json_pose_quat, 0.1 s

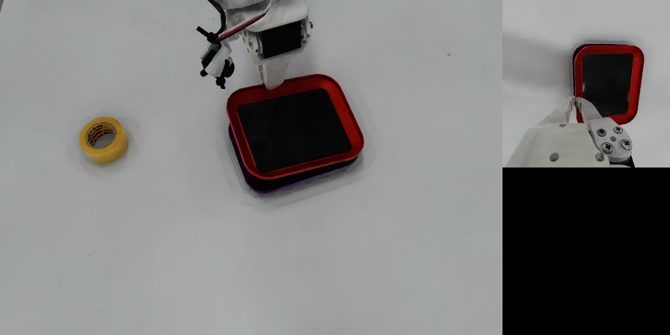R 223 -7 51, 12 -1 -99, 97 22 12, 3. Camera 465 -27 367, -47 -2 -88, 10 99 -8
{"arm": {"position": [0.223, -0.007, 0.051], "rotation": [0.052, 0.622, 0.781, 0.033], "gripper": 0.003}}

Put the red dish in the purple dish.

{"arm": {"position": [0.223, -0.008, 0.049], "rotation": [0.063, 0.621, 0.780, 0.041], "gripper": 0.000}}
